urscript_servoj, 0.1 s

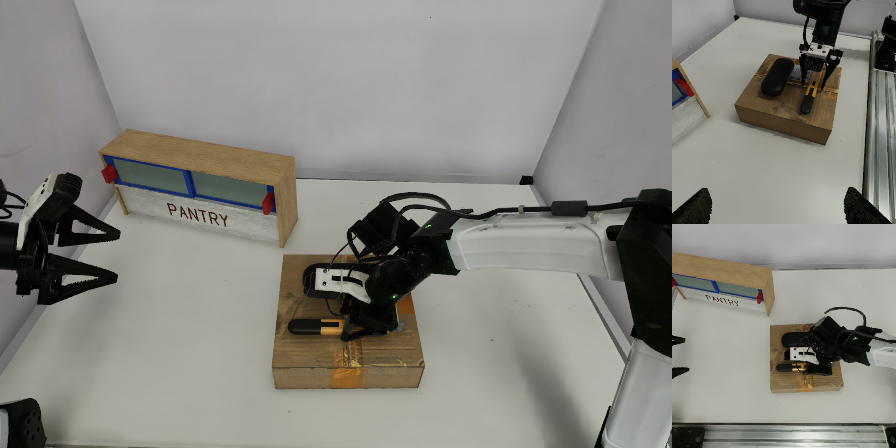R joints 50 104 71 -33 -19 -36, 221 -39 91, -1 51 -86, -100 -2 0, 48. L joints 12 58 59 -75 64 71, 190 284 274, 31 -85 -43, -94 -34 1, 82. Camera -183 -18 678, 74 0 -67, 2 -100 2
servoj([0.8795, 1.8094, 1.2411, -0.5749, -0.3349, -0.6362]) # right
rq_move(125) # right
servoj([0.2031, 1.0098, 1.0328, -1.3147, 1.1125, 1.2434]) # left
rq_move(34) # left

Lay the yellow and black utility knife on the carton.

servoj([0.8790, 1.8079, 1.2434, -0.5956, -0.3422, -0.6355]) # right
rq_move(124) # right
rq_move(32) # left
